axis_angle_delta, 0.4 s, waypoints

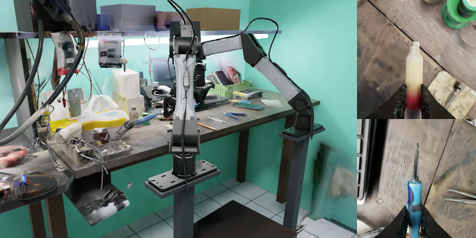R 445 -157 65, 4 -13 -99, -97 -24 0, 17. L 374 93 70, 32 27 -91, 65 -76 0, 18. Camera -567 785 416, 75 -60 -30, -62 -78 1

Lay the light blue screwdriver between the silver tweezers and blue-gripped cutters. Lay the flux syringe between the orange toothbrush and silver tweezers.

right position: -2.3 -1.4 1.6; rotation: -0.02 0.00 1.00 19.3; gripper: 0.1
left position: 0.0 0.0 -0.4; rotation: 0.51 0.73 -0.46 0.4; gripper: 0.4
